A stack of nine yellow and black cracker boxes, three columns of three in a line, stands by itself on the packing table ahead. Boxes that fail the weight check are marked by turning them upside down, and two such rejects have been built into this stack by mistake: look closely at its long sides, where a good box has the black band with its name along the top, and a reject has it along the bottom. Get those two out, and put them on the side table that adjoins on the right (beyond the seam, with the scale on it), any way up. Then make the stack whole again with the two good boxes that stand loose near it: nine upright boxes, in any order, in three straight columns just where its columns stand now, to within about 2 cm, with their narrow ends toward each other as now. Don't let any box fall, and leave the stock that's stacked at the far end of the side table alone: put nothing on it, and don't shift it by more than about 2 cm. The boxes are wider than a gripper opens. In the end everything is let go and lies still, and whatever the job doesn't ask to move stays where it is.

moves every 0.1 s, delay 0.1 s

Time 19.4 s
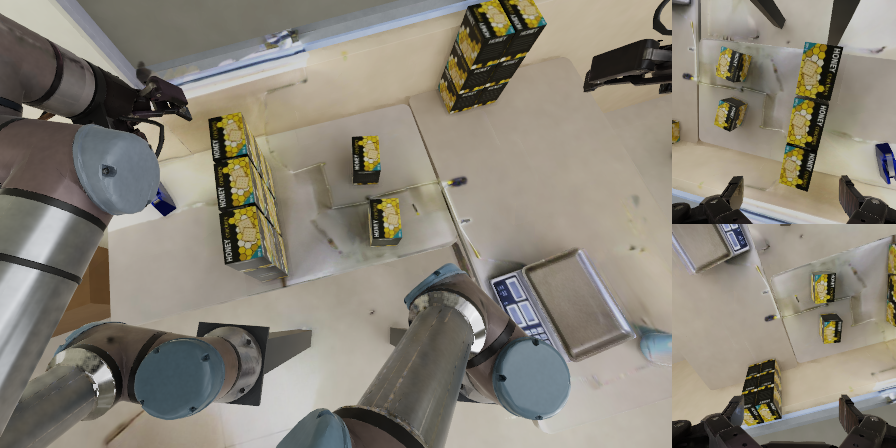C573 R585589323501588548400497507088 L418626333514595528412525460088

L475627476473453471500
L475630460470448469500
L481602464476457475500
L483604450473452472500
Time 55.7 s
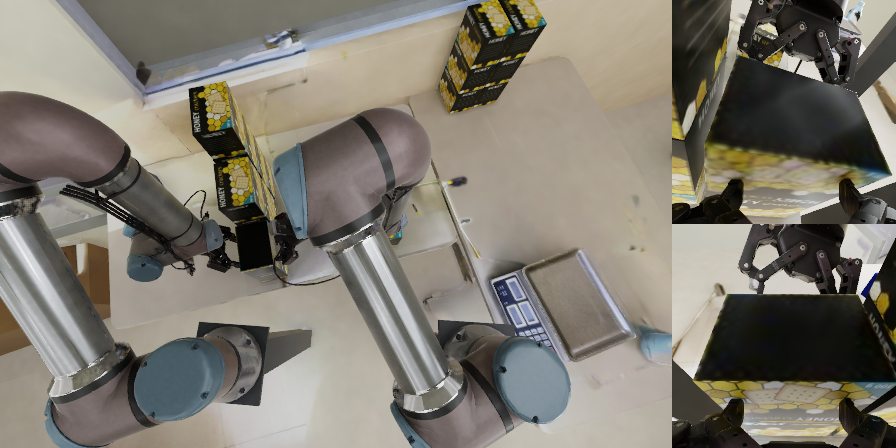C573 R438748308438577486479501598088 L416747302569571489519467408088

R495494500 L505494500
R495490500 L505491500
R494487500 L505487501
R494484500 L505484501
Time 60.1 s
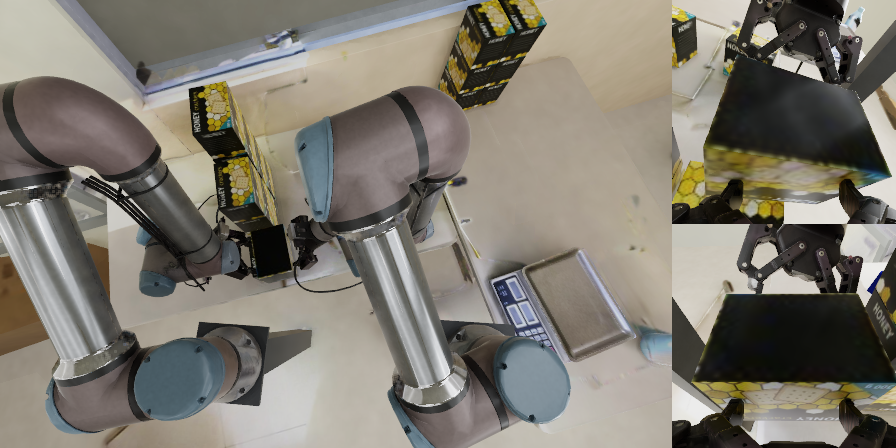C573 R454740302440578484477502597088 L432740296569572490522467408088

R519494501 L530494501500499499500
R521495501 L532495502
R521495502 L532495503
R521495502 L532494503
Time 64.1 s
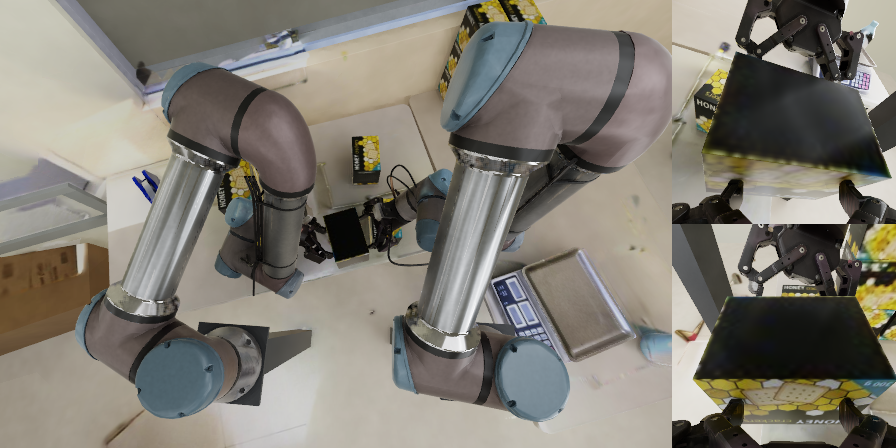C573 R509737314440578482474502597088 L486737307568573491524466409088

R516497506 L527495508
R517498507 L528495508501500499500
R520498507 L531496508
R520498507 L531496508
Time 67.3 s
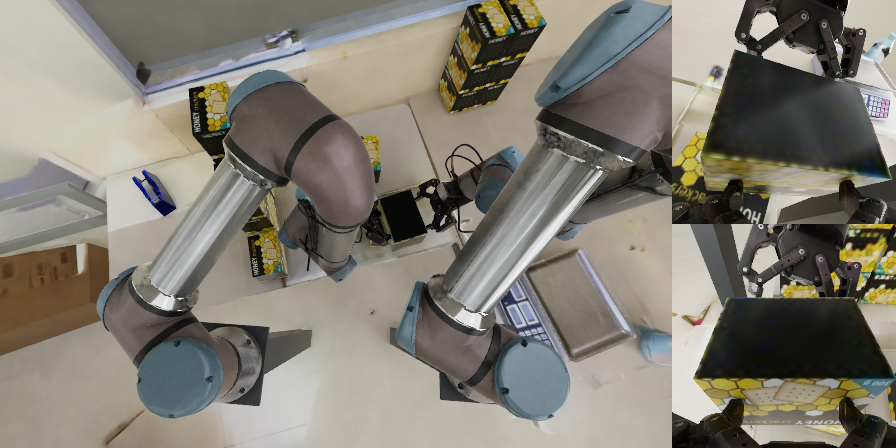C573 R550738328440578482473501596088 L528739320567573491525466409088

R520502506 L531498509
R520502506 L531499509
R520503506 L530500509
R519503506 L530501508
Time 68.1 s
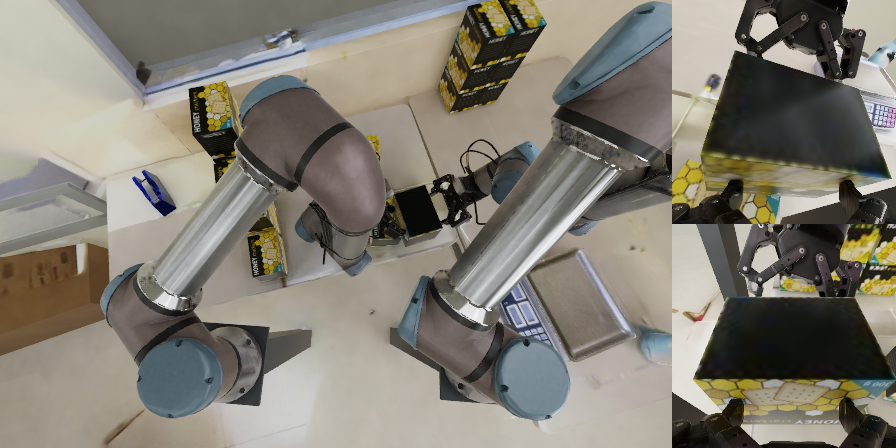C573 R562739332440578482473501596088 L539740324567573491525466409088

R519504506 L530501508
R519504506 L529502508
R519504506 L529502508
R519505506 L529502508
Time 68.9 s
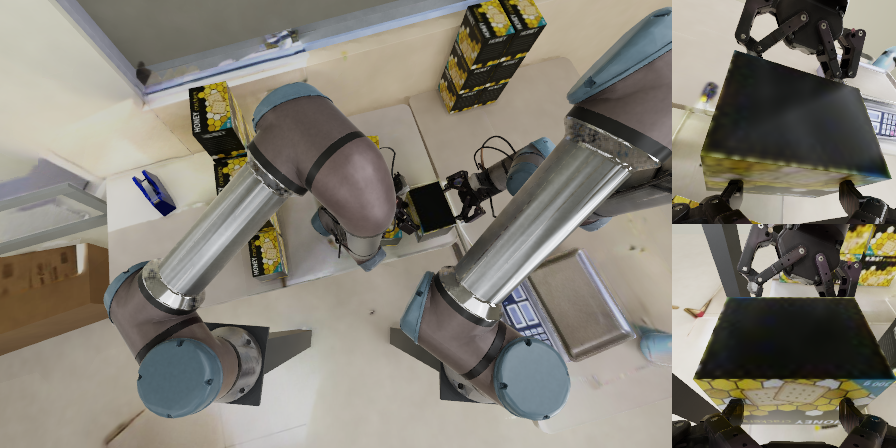C573 R573742335440578482473501596088 L551742328567573491525466409088

R519505506 L529503508
R513504504 L524502506
R513505504 L524502506
R513505504 L524503506
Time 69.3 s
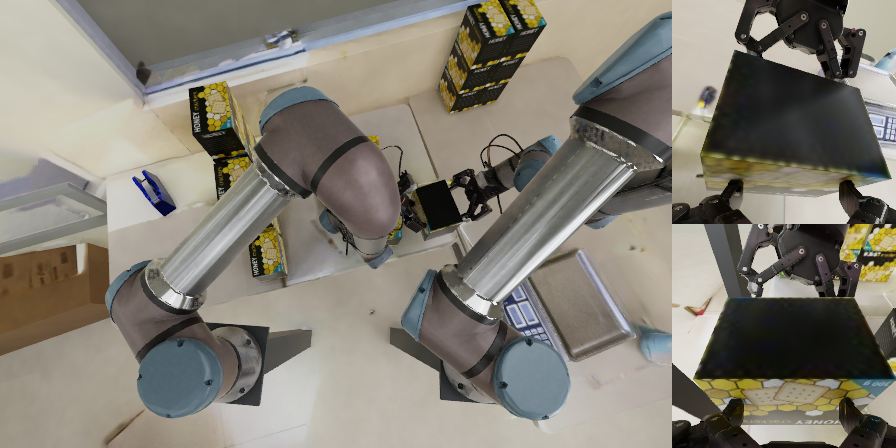C573 R578743337440578482473501596088 L556744330567573491525466409088

R515506505 L525503507
R516507506 L527504507
R517507506 L528504508
R518508506 L528505508
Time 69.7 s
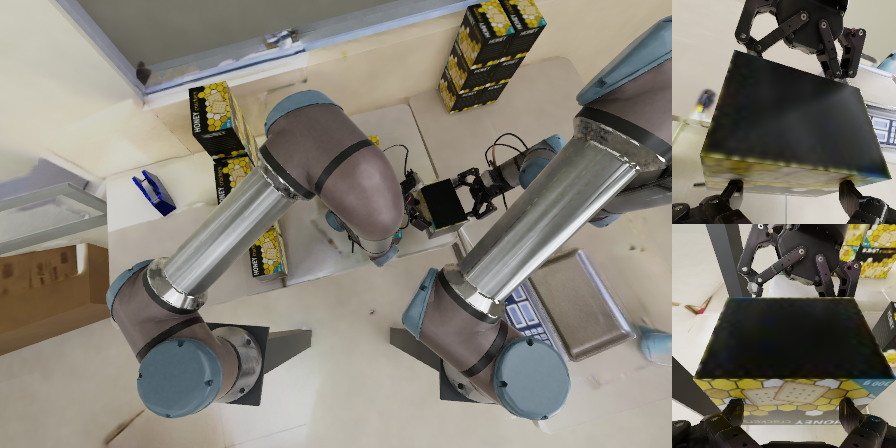C573 R582745339440578482473501596088 L560745332567573491525466409088

R518508506 L528505508
R517507506 L528505507
R517508506 L528505507500500500500
R517508506 L528505507
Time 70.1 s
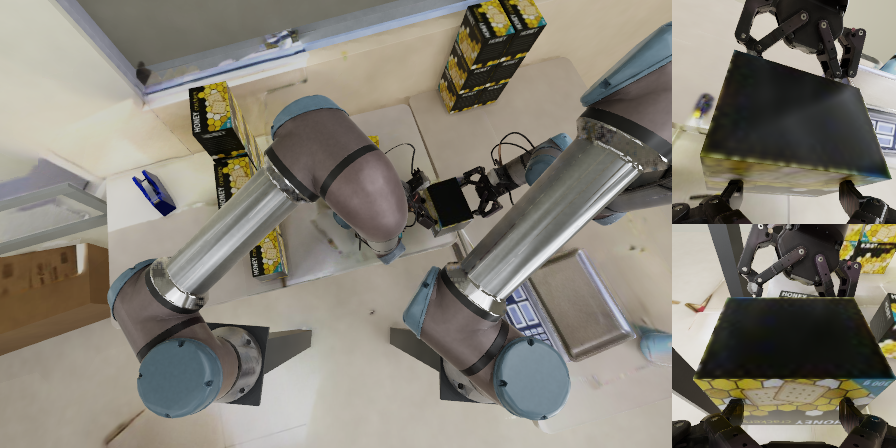C573 R588747341440578482473501596088 L565747334567573491525466409088

R517508505 L527506507
R517509505 L528506507
R517509506 L528506508
R517509506 L528506508
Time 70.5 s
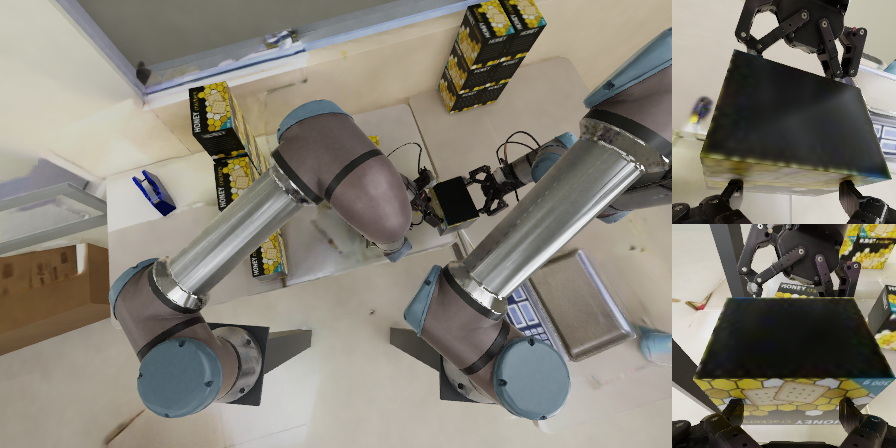C573 R593749343440578482473501596088 L571749335567574491525466409088

R517509506 L528506508
R516509505 L527506507
R516509505 L527506507
R516510505 L527507507
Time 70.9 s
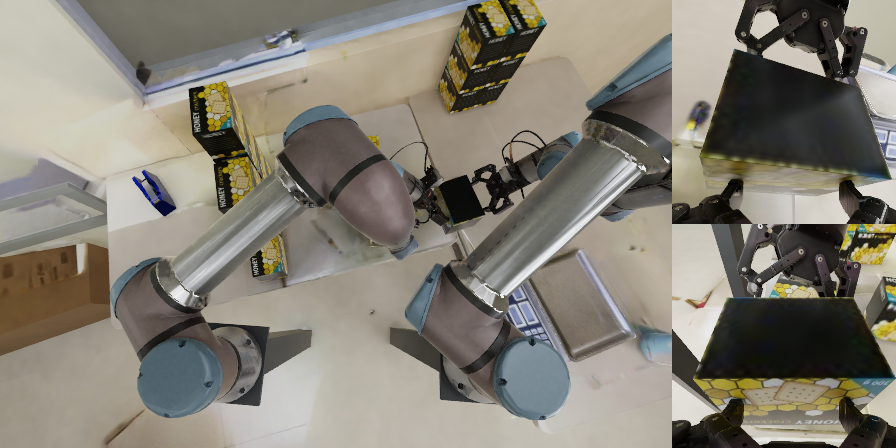C573 R598751345440578482473501596088 L576752337567574491525466409088

R516510505 L527507507
R516510505499499501500 L527507507
R517510506 L527507507
R517510506 L527507507
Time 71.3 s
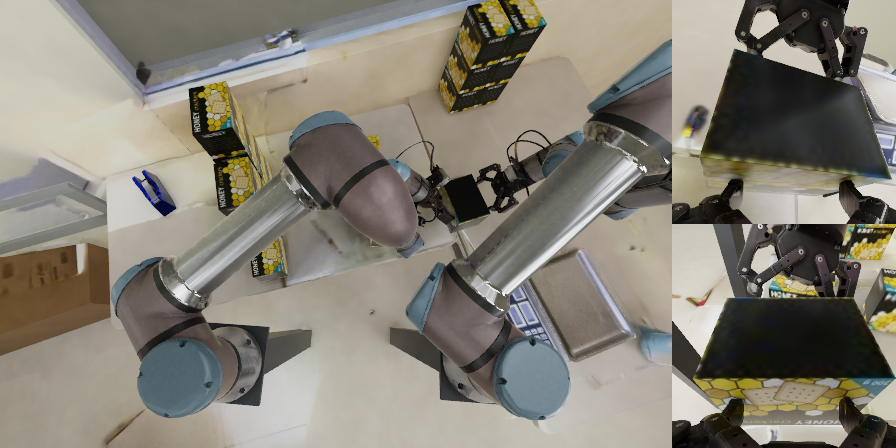C573 R603753346440578482473501596088 L581754339567574491525466409088

R517511506 L527507507
R517511505 L527508507
R512509504 L522505506
R512509504 L522505505
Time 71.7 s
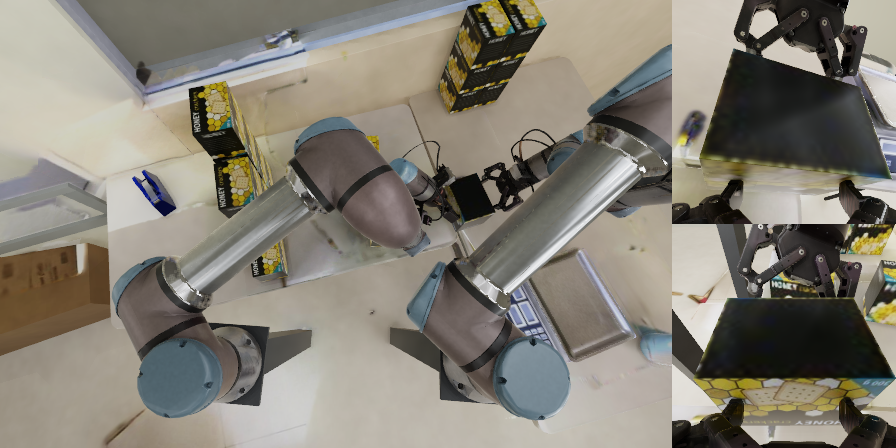C573 R608756348441578482472501596088 L586757341567574491525466409088

R511509504 L522506505
R513510504 L523506506
R514511504 L525507506501500500500
R515511505 L525508506
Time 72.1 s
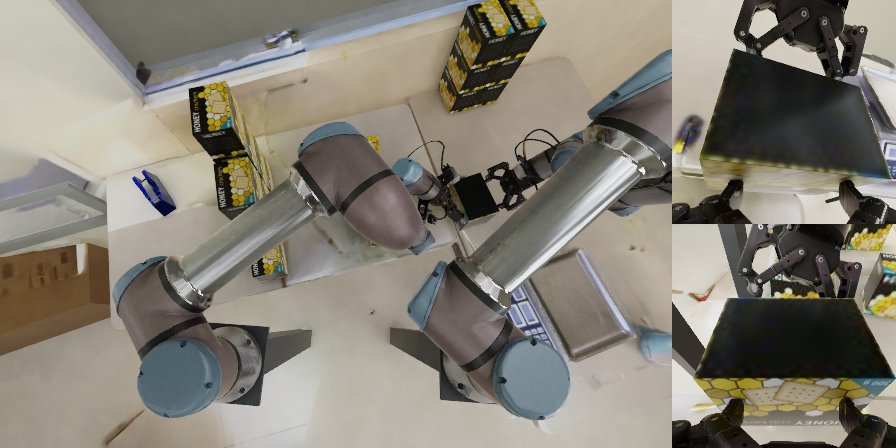C573 R612758350441578481472501596088 L590759342567574491525466409088

R515511505 L526508507
R515511505 L526508507
R516512505 L526508507
R511509503 L522505505
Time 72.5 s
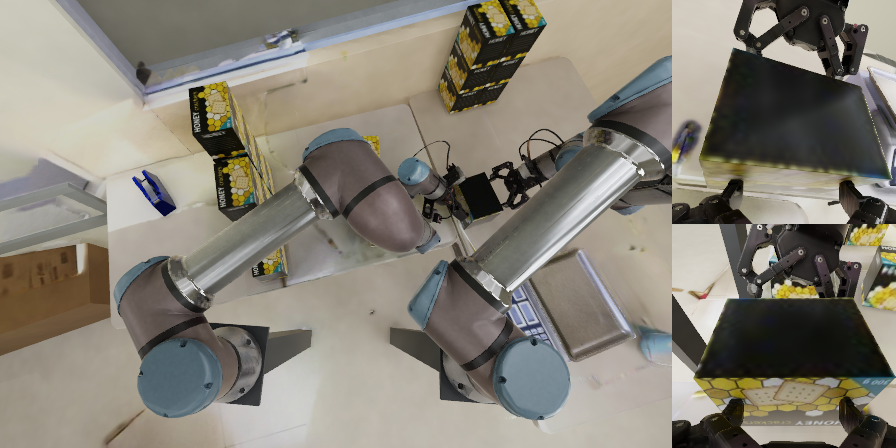C573 R617761351441578482472501596088 L595762344566574491526467409088

R511510503 L521506505
R511511503 L521506505
R512512503 L522508505
R513513504 L524509506
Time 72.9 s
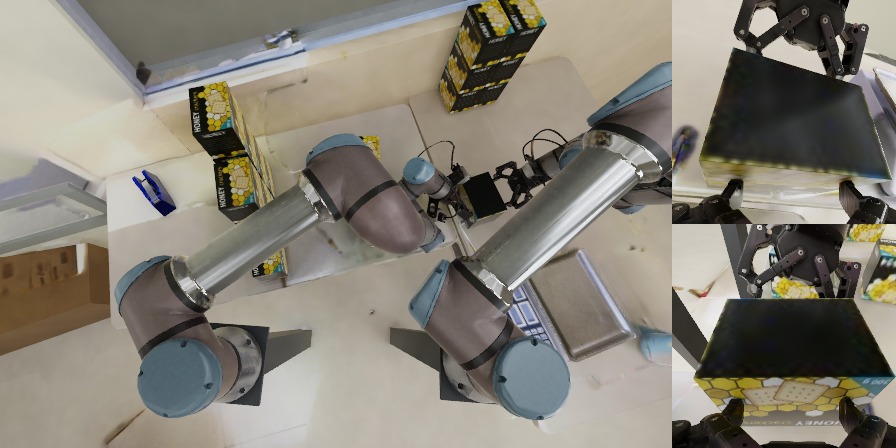C573 R621763353441578482472501596088 L599764345566574491526467409088

R513513504 L524509506
R512513504 L523509506
R509510503 L519506504
R507510502 L518506503
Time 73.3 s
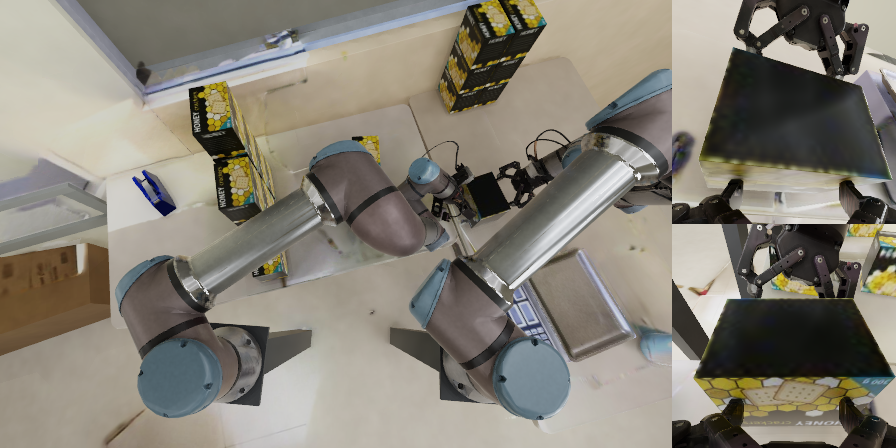C573 R626766354441578482472501596088 L603767347566574491526467409088

R505510501 L516506503
R505511501 L515506503
R504511501 L515506503
R503511501 L514506502
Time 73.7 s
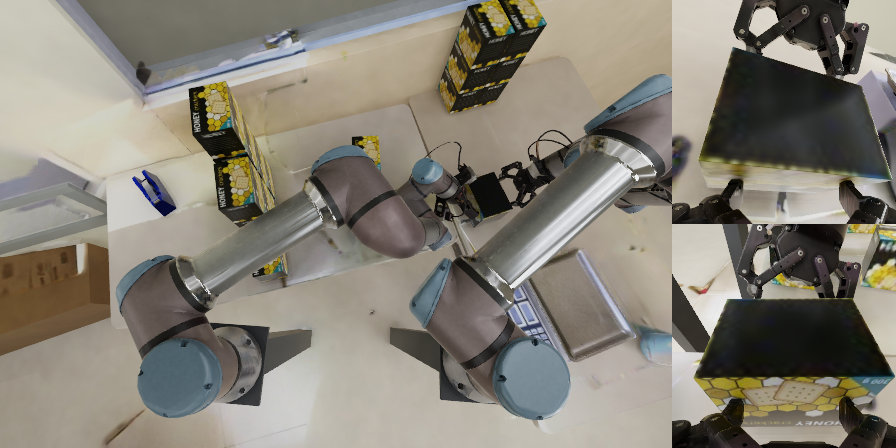C573 R629769355441578482472501596088 L606770348566574492526467409088

R502509500 L513504502
R501509500 L511504501
R499508499 L510504501
R498508499 L509504501
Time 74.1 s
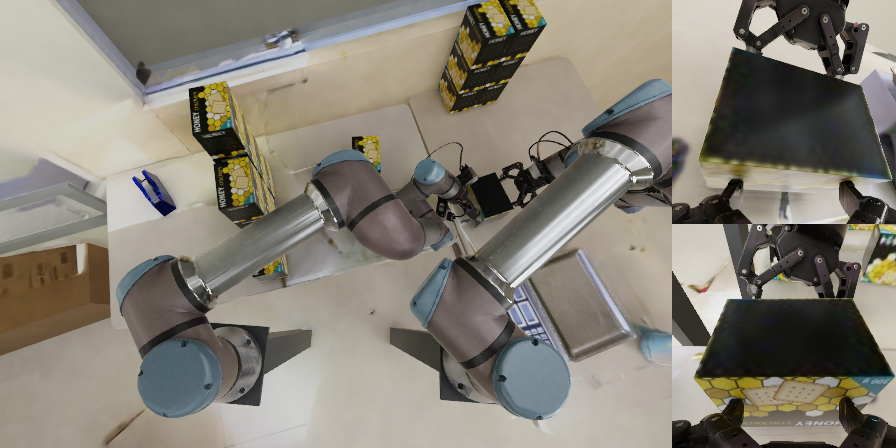C573 R630771356441578482472501596088 L608772348566575492526467409088

R497508499 L508503500
R497508499 L507503500
R496506498 L506501500
R495505498 L506501500
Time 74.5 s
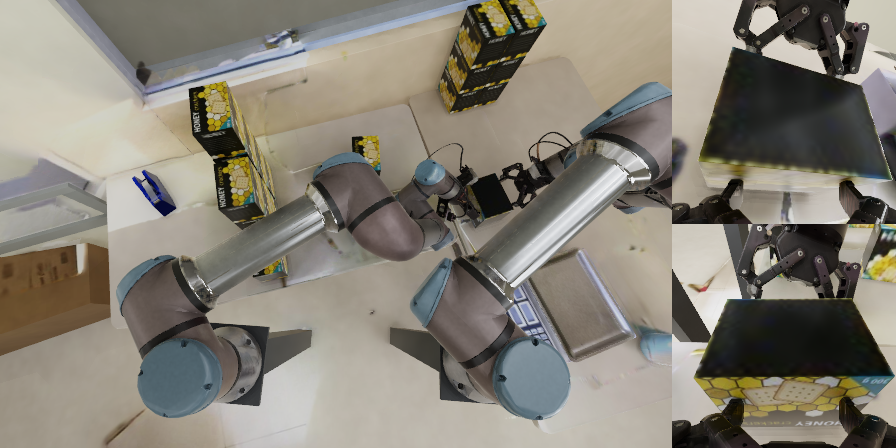C573 R631773356441578482472501596088 L609774349566575492526467409088

R495505498 L506500500
R494505498 L505500499
R494505498 L505500499
R494505498 L505500499
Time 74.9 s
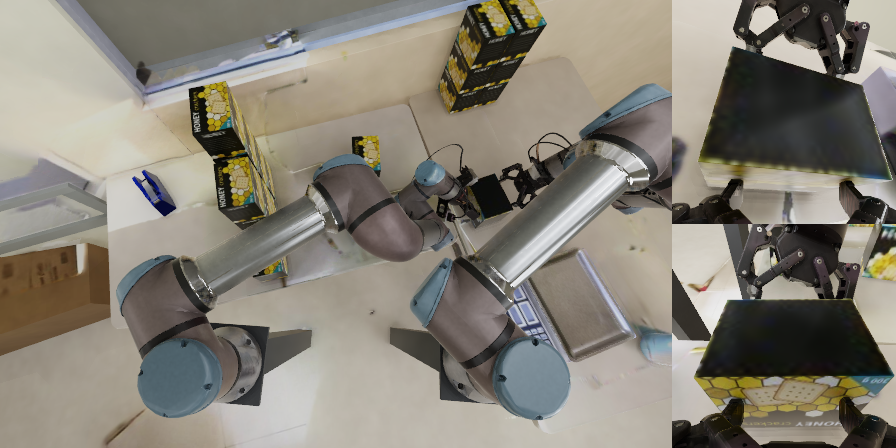C573 R631774356441578481472501596088 L609775349566575491526467409088

R494504498 L505499499
R494504498 L505499500
R494504498 L505499500
R494505498 L505499500
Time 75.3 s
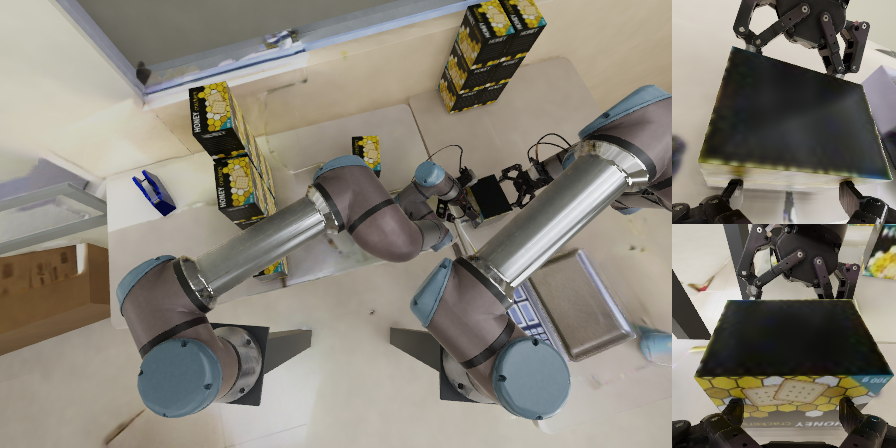C573 R631775356441578481472501596088 L609776349566575491526467409088

R494505498 L505499500
R494505498 L504499499
R494505498 L505499500
R494505498 L504500499
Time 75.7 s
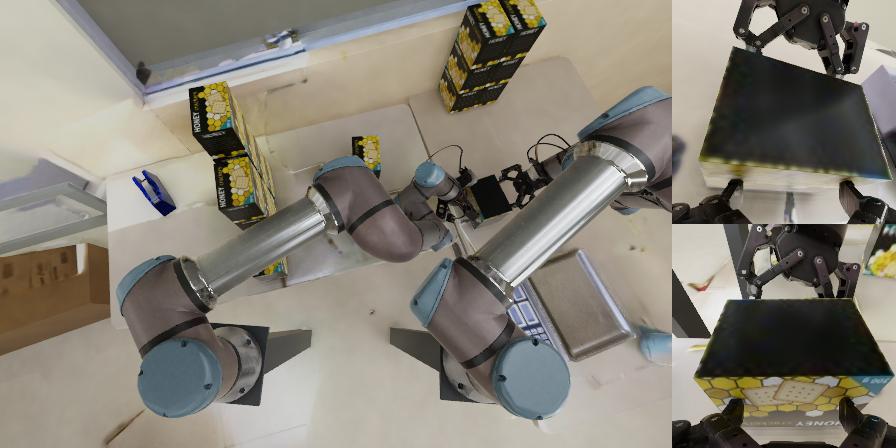C573 R632776356441578481472501596088 L609777349566574492526467409088

R493505498 L504501499
R493505498 L503500499
R492504497 L503500499
R492503497 L503500499
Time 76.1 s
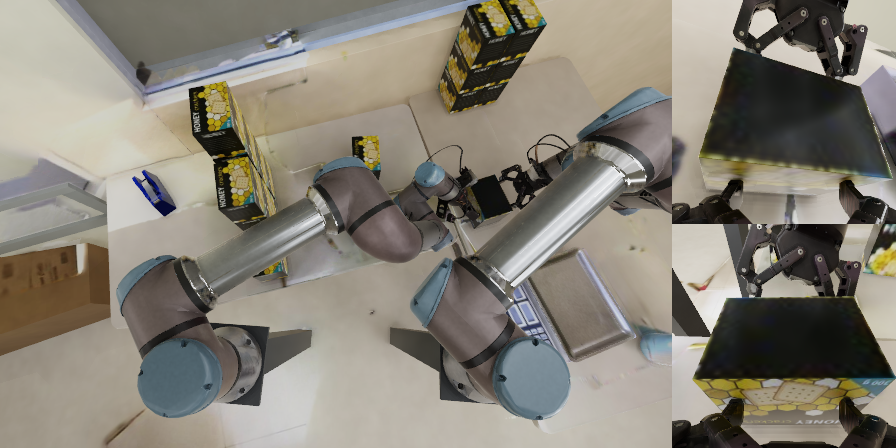C573 R632776356441578481472501596088 L610777349567574492526467409088

R492502497 L502499498
R492502498 L502499498
R492502497 L502499498
R492502497 L502499498
R492502497 L502499498
R492502497 L502499498
R492502498 L502499498
R492501498 L502499498
R492501498 L502499499
R492501498 L502499498
R492501498 L502499498
R498501499 L497498497
R503501501 L491498495
R509501502 L485498494
R513501504 L484496495
R515497506 L482493496500500501500
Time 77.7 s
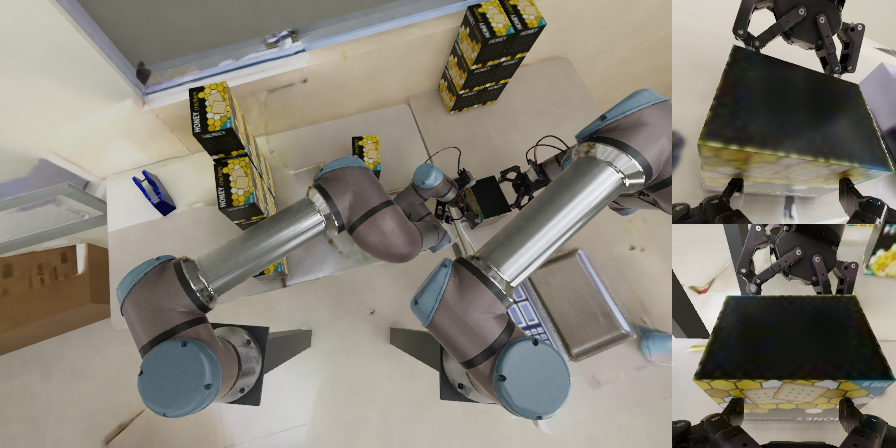C573 R632777356440577481472502596088 L608778348566574492526467409088

R513494505 L480492497
R509492505 L480489497501501501500
R507491505500500501500 L481489498
R506490505 L480488499
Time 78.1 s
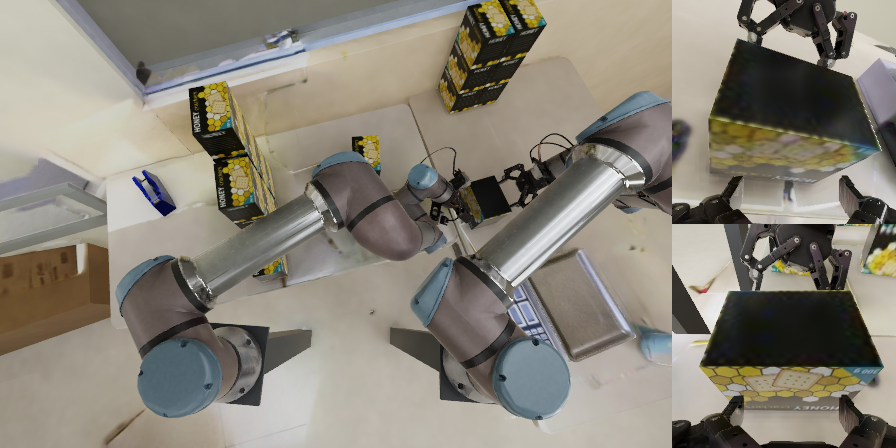C573 R634776357440577481472502596088 L603777347566575491526467409088

R505489506 L480487499502501501500
R505487506 L479487499
R504486507 L479486499
R503486507 L479486499
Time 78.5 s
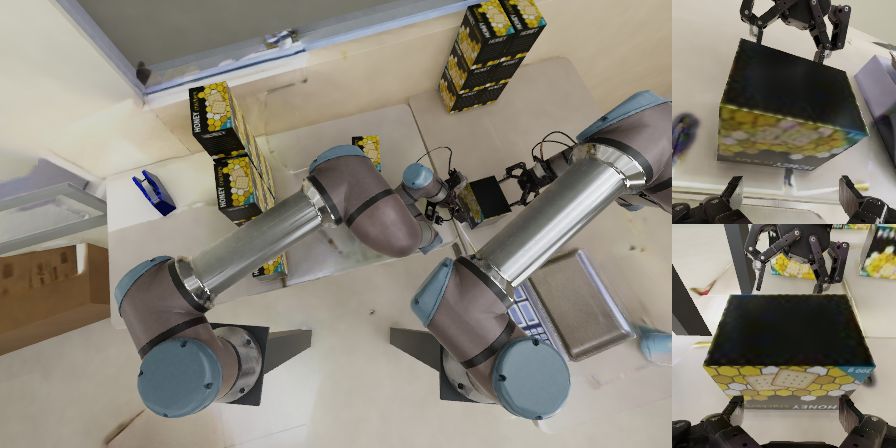C573 R635774358439577480472502596088 L598774346565576492526468409088

R503486507 L479486499502501501500
R502487506 L481487499
R501487506501500501500 L481487499
R501487506 L480487500502500501500
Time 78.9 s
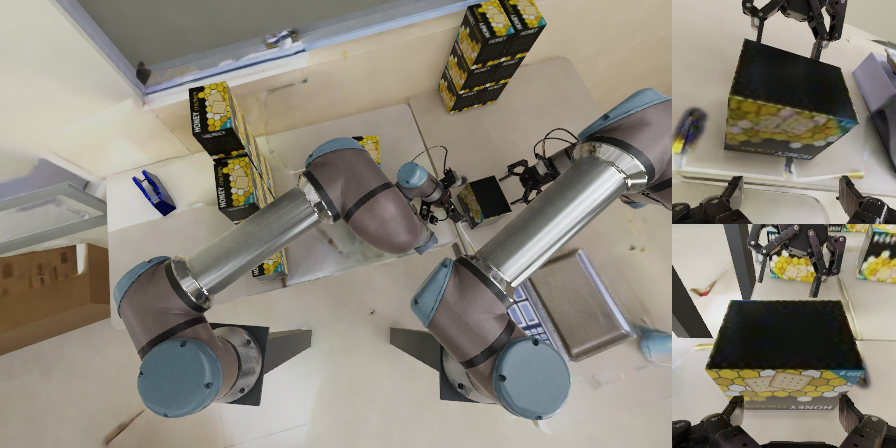C573 R636772359439577480472502596088 L593772346564576492525469408088

R500487506 L480486500
R499486506 L479486500502500501500
R499486506 L479486500
R499485506 L479486500502501501500
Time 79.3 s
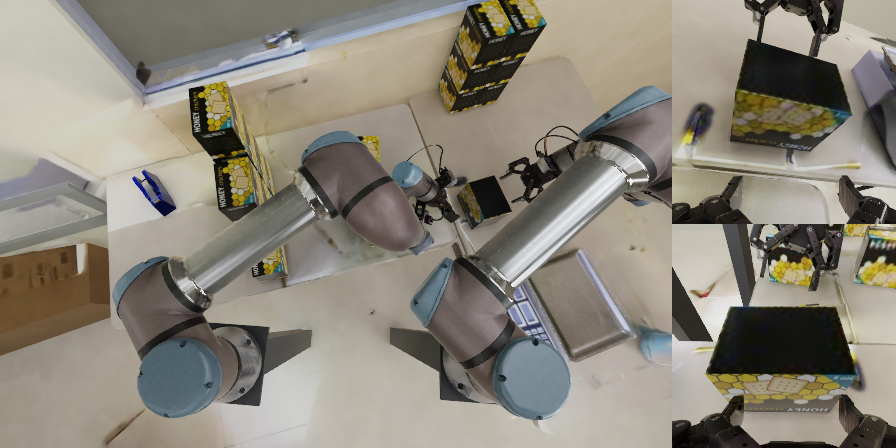C573 R635769360438576481472502596088 L588769345563577493526471408088

R498486505 L479486500
R498488504 L484488500
R497488504 L483488500
R496488504 L483488500501501501500
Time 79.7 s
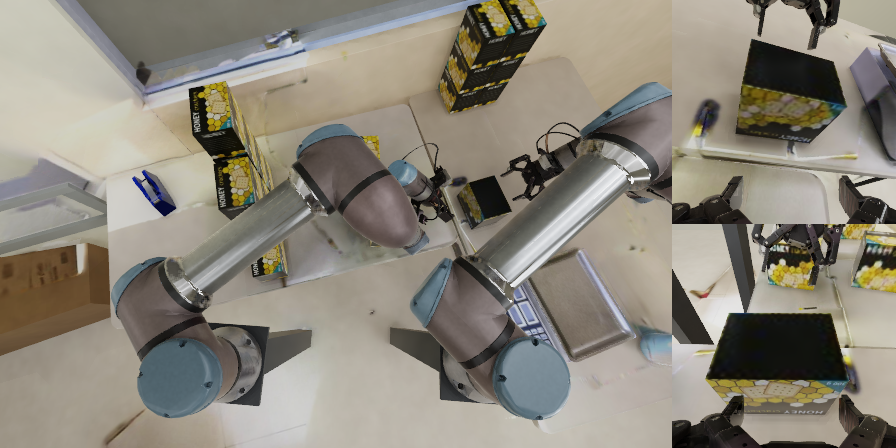C573 R635767361438576481472501596088 L583767345562578494526472407088

R495487504500501501500 L481487499
R495487504 L480486499502501501500
R494486504 L480486499
R494486504 L479486499
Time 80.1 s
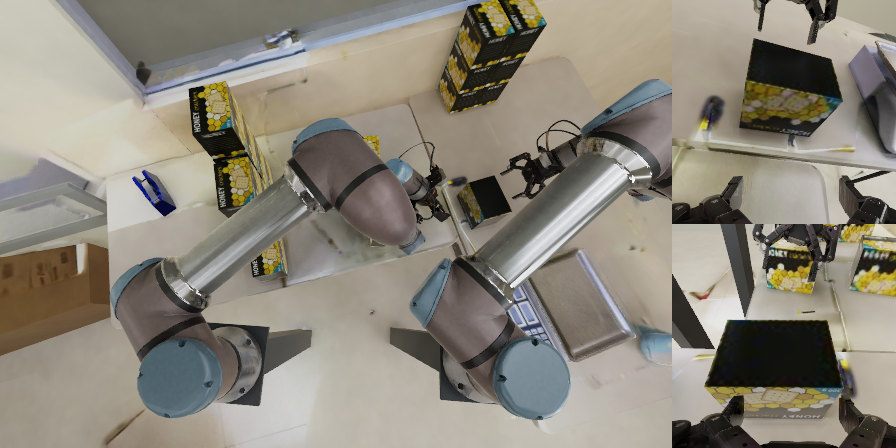C573 R634764361438576481472501596088 L579764345562578494525473407088

R495488503 L483488500502500501500
R494488503 L482487500
R493487503 L482487500
R491486502 L481486500502501501500
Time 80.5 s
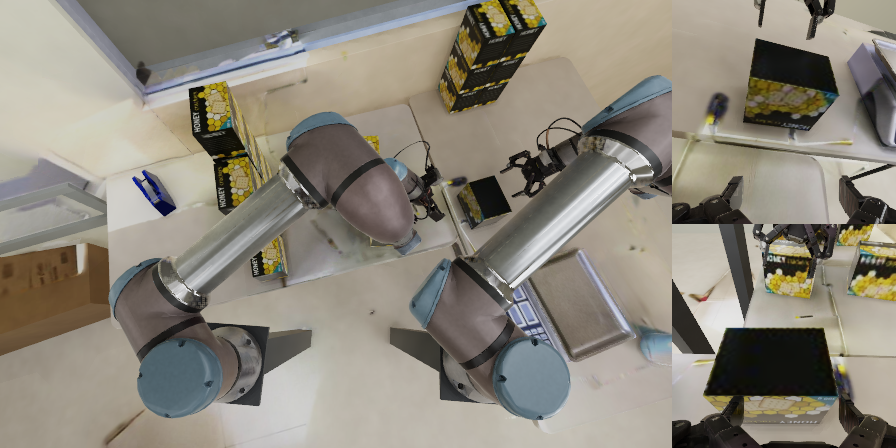C573 R632762362437576481472501596088 L574762345561579495525474407088

R490486503 L480486500
R490486503 L479486500
R489486503 L479486500502501501500
R491487503 L481487500
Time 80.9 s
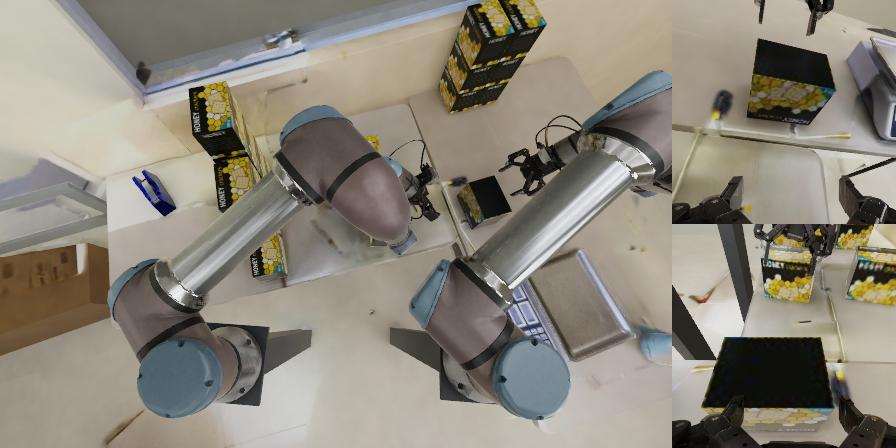C573 R630759362437576481472501596088 L569759344560580495525475406088

R489487502 L482487500
R488487502 L481487500
R487486502 L480486500501500501500
R486486502501501501500 L480486500
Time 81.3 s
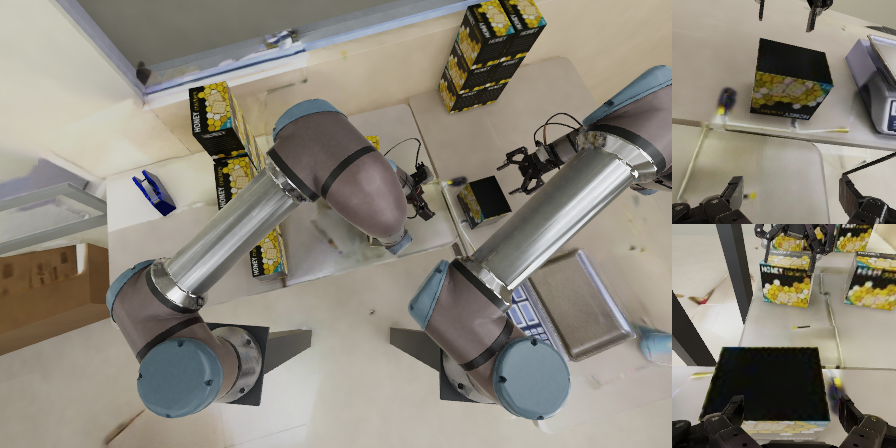C573 R627756362437576481472501596088 L565756344559580496525477406088

R485486502 L479485500502500501500
R484486501 L479485500
R484486501 L479485500
R485486501 L479486500502501501500
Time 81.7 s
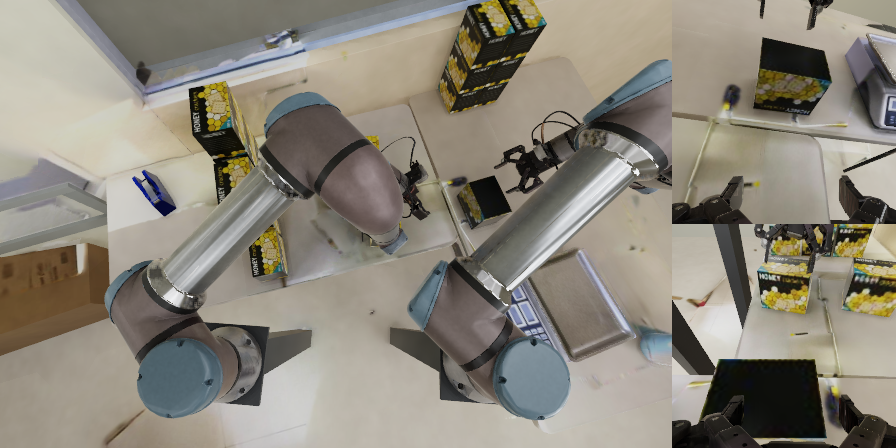C573 R623753362437575481473501596088 L559753344559581496525478406088

R484486501 L479486500
R483486501 L479486500
R482485501 L479486500
R481485501 L479485500502501501500
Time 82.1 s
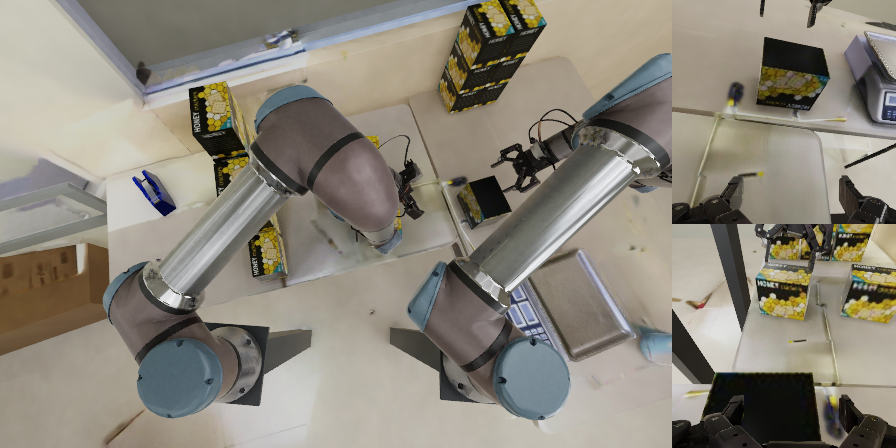C573 R619751362437575482473501596088 L554751344558582497525479405088

R480485501 L479485500
R480485501 L479485499
R480486500 L479485500
R480486500 L479486500502500501500
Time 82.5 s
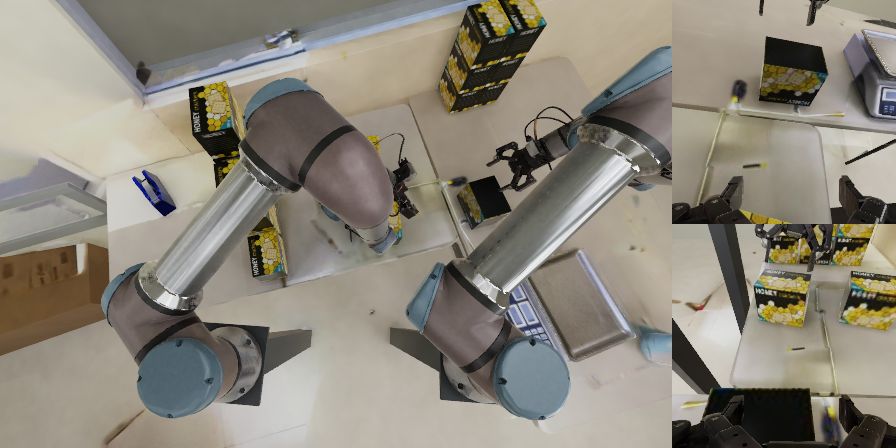C573 R615748362437575482473501596088 L549748344557582497525480405088

R484488500 L483488500
R484488501 L484488500
R483488501 L483488500
R482488500 L482487500
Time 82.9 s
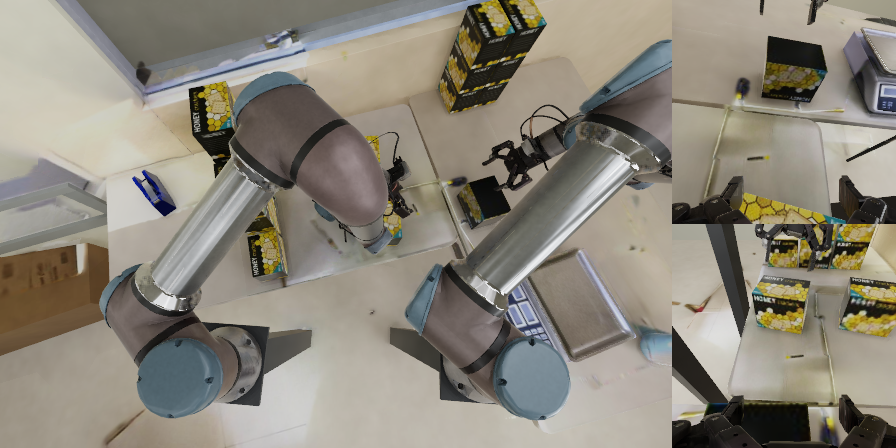C573 R610745361437575482473501596088 L545745343556583498525481405088

R480487500 L481487500501501501500
R479487500 L480486500
R479486500 L480486499
R479486500 L479487499502501501500
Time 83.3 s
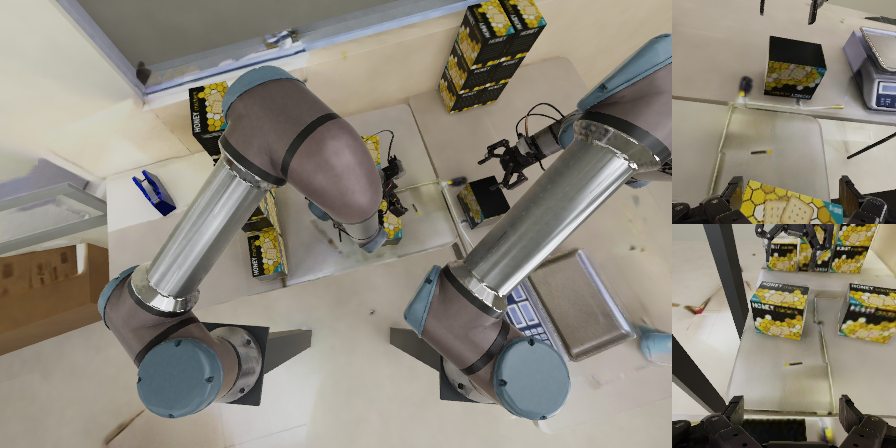C573 R606742361437575482473501596088 L540742344556583499525482405088

R479486500500501500500 L479487499
R484489500 L484489499
R484489500 L484489500
R483489500 L484489500
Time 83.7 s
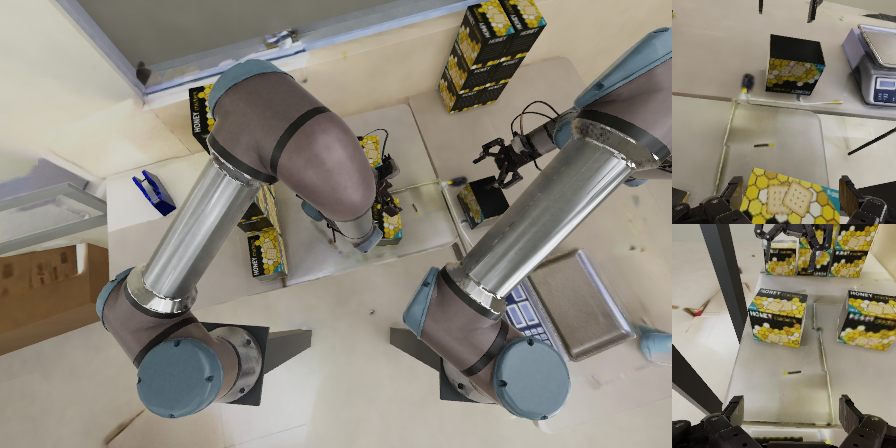C573 R601740361436575482473501596088 L535740343555584499524483404088

R481488500 L483488500501500501500
R480487500 L481487500
R479487500 L481487500
R479487500 L480487500502500501500
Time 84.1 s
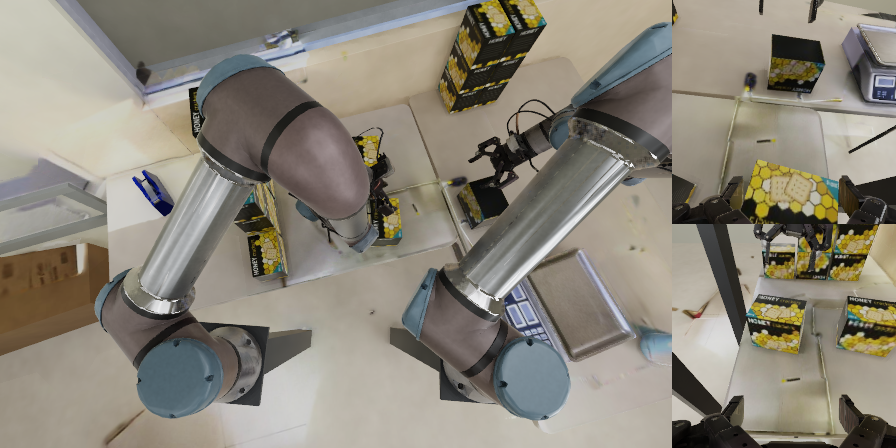C573 R596737360436575482474501596088 L531737343554584500524484404088

R478487500 L479487500
R478487500 L480487500
R478487500 L480487500502501501500
R478487500 L480487500
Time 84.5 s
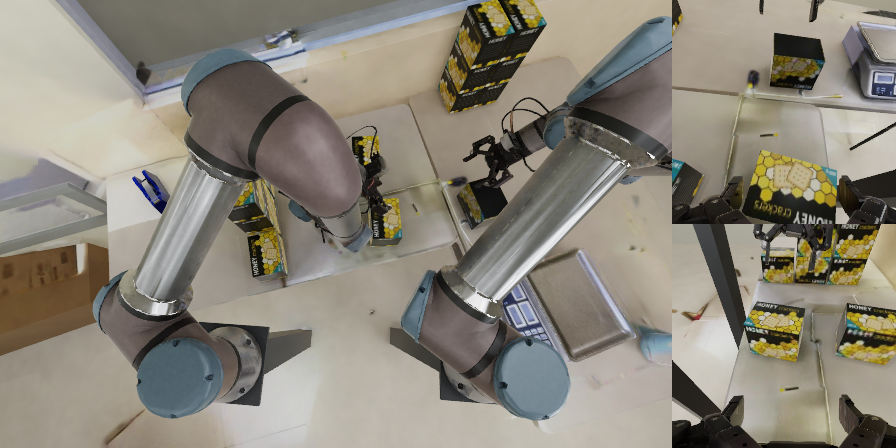C573 R591735360436575482474501596088 L526735343554584501525485404088

R478487500 L480487500
R478487499 L479488499
R478487499 L479488499501501501500
R478487499 L480487499
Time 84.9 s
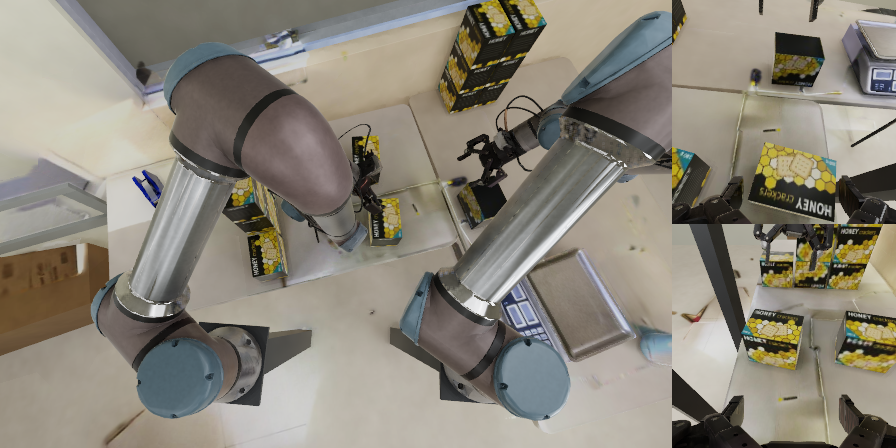C573 R586732360436575482474501596088 L522732343553585501524486404088

R478487499501501500500 L480487499502500501500
R478487500 L480487499
R483489500 L484490499
R483489500 L484490500
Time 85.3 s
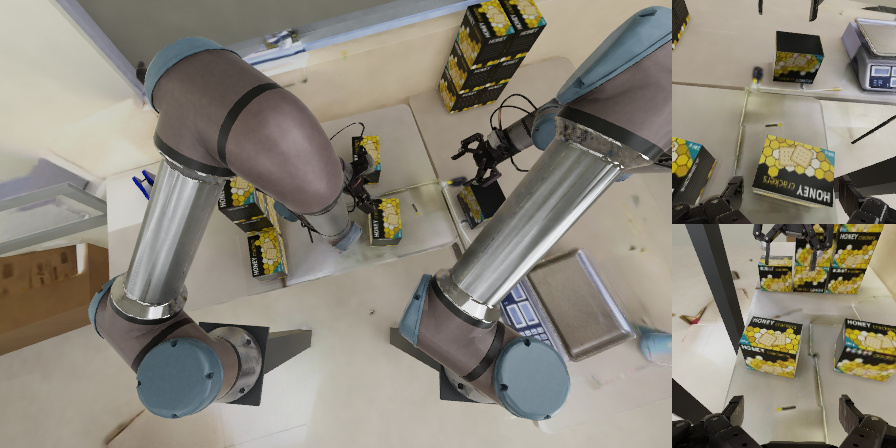C573 R581729359436575482474501597088 L517729343552585502524488404088

R482489500 L484490500501501501500
R480489500 L482489500
R479488500 L481488499501501501500
R478488499 L480488499
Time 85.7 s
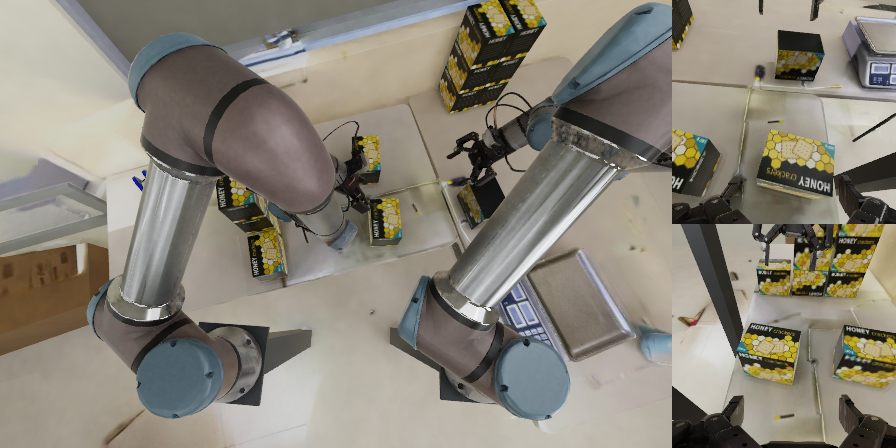C573 R576727359436575483474501597088 L513727343551586503524489404088

R478488499 L480488499502500501500
R478488499 L480488499
R479488499 L481489499
R479488500 L480489499502501501500
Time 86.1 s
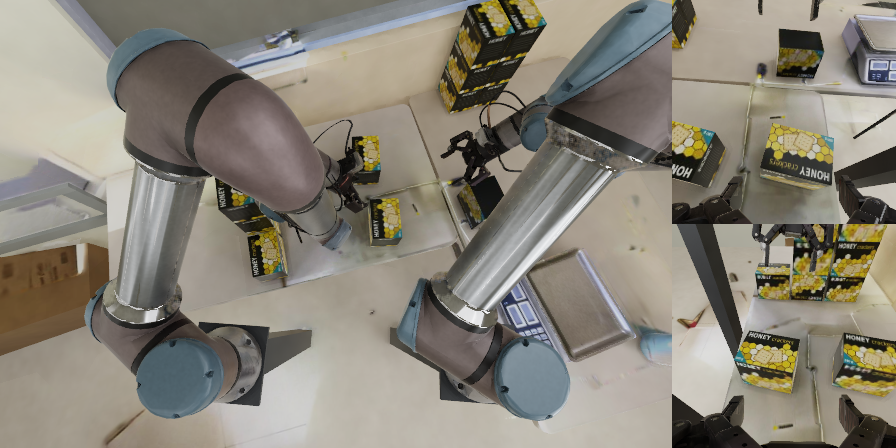C573 R571725358436575483474501597088 L508725342551586503524490403088

R479488500 L480489499
R478488500 L479488499
R478488499 L479488499501501501500
R477488499 L479488499501500501500
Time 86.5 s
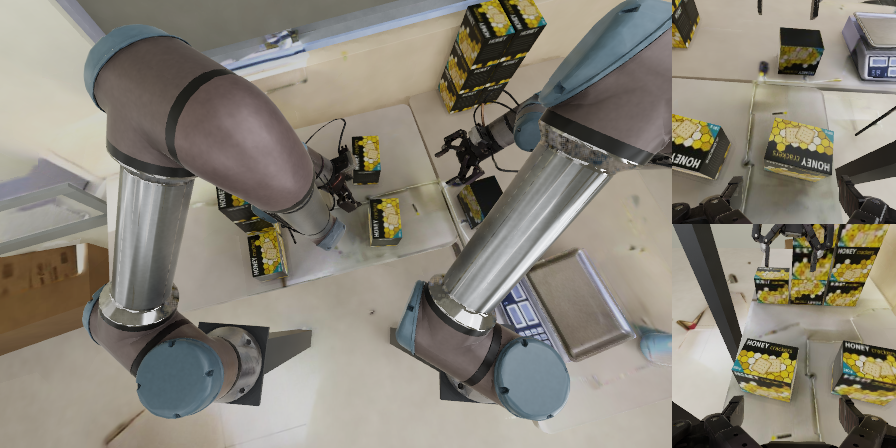C573 R566722358436575483474501597088 L503722342550586504523491403088

R477488499 L479488499501500501500
R477488499500501500500 L479488499502500501500
R479488500 L480489499
R479488500 L480489499
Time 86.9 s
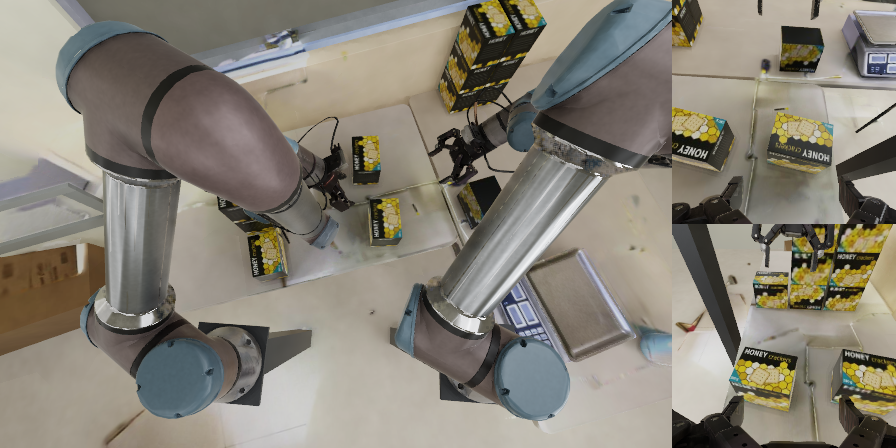C573 R560720357436575483475501597088 L498720342549587505523492403088

R478489500 L480489499502501501500
R478489499 L480489499
R477489499 L479489499502501502500
R477488499 L479489499
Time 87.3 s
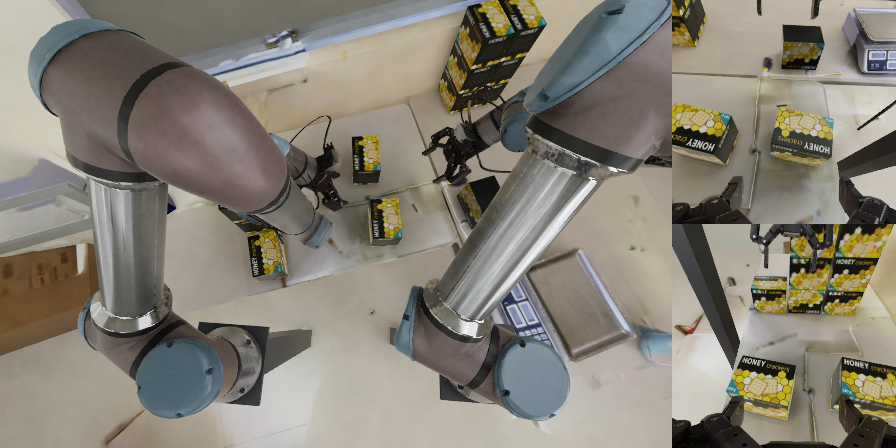C573 R555718357436575483475501597088 L494717342549587506523494403088

R477488499 L478489499
R477488499 L478489499
R477488499 L478489499501500501500
R482490500 L483491499
